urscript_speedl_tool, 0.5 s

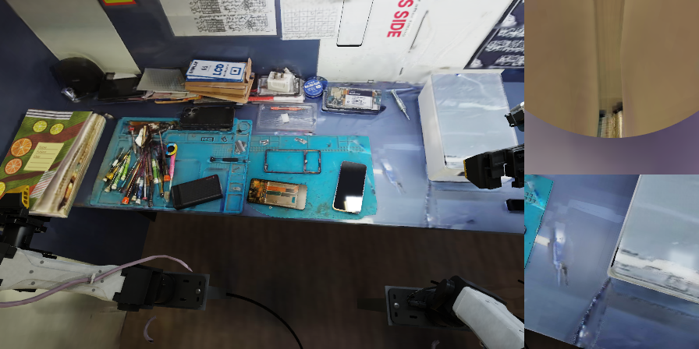R 382 512 237, -13 83 54, 98 1 22, 93. L -627 623 242, 2 0 100, 0 -100 0, 44. Camera 739, -9 91 40, 100 9 0

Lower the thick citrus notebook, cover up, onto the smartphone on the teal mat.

speedl(in_tool([0.000, 0.000, 0.000, 0.00, 0.00, 0.00]), a=5) # right
rq_move(0) # right
speedl(in_tool([-0.001, 0.000, 0.000, 0.00, -0.01, 0.01]), a=5) # left
rq_move(255) # left
